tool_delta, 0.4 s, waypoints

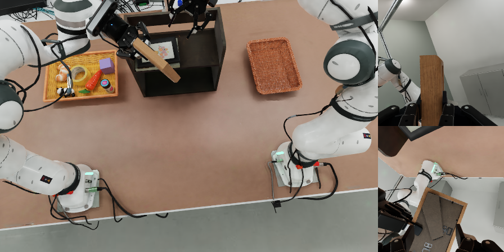R -40 595 516, -52 49 -70, 85 37 -38, 66. L -138 591 431, 72 -11 -69, -62 34 -70, 29. Camera 1113, -1 95 31, 100 1 0

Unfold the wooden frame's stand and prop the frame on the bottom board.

R498498512509496484499 L496478493502506509471
